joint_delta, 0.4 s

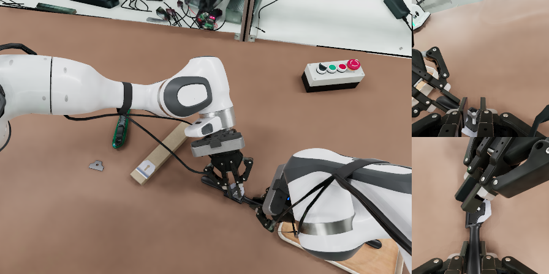R joints 58 26 -8 -129 120 163 -138, 363 -96 16, 16 55 -82, 96 -28 0, 19. L joints -5 79 -60 -72 13 108 128, 375 -32 45, -71 -36 -60, -22 93 -29, 21. Camera 158 5 771, 45 8 -89, 17 -98 0

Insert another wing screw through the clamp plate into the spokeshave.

R500500500500500500500481 L495505502511501494503479
